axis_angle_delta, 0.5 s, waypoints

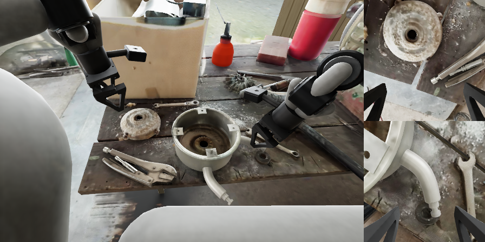R 370 -157 68, 16 21 -96, 64 -77 -6, 63. L 433 234 160, 6 -13 -99, -88 -47 1, 89. Base. Camera 63 61 452, 70 0 -72, 0 -100 0

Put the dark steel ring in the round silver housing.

right position: -2.4 -1.5 -2.1; rotation: -0.12 -0.26 -0.96 13.5; gripper: 6.1
left position: 0.0 0.0 0.0
base: 0.0 0.0 -0.1
